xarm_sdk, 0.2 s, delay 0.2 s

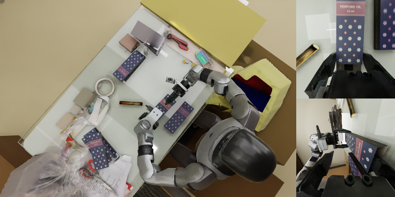R 253 -43 51, 9 96 -26, -4 -26 -97, 79. L 265 65 16, -4 -42 -91, -100 9 0, 61. Camera 239 115 1131, 9 -10 -99, -78 -63 -1
right.set_servo_cartesian([253.4, -43.0, 50.5, -105.1, 0.7, -5.7])
right.set_gripper_position(821)
left.set_servo_cartesian([264.6, 65.2, 15.8, 179.8, -24.7, -95.2])
left.set_gripper_position(640)

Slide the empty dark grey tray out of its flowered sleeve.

right.set_servo_cartesian([253.7, -40.0, 52.4, -104.3, 0.6, -5.6])
right.set_gripper_position(830)
left.set_servo_cartesian([264.6, 65.0, 15.9, 179.7, -24.7, -95.2])
left.set_gripper_position(601)
